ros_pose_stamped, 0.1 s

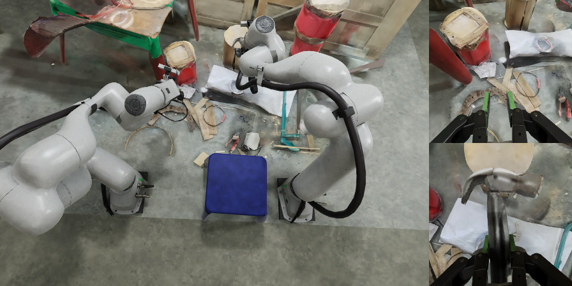R 604 -134 274, 36 8 -93, 18 -98 -1, 31. L 359 181 327, 64 -21 -74, -31 -95 0, 30. Camera -232 3 1274, 35 0 -94, 4 -100 2
right_pose: {position: {x: 0.6045, y: -0.1345, z: 0.2738}, orientation: {x: -0.979, y: -0.087, z: -0.186, w: 0.022}}
right_gripper: {position: 0.0314}
left_pose: {position: {x: 0.3588, y: 0.1814, z: 0.3273}, orientation: {x: 0.921, y: -0.146, z: 0.356, w: 0.058}}
left_gripper: {position: 0.0301}

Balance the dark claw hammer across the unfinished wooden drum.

right_pose: {position: {x: 0.6591, y: -0.1306, z: 0.2757}, orientation: {x: -0.976, y: -0.107, z: -0.187, w: 0.023}}
right_gripper: {position: 0.0003}
left_pose: {position: {x: 0.3589, y: 0.1813, z: 0.3274}, orientation: {x: 0.921, y: -0.145, z: 0.356, w: 0.058}}
left_gripper: {position: 0.0300}
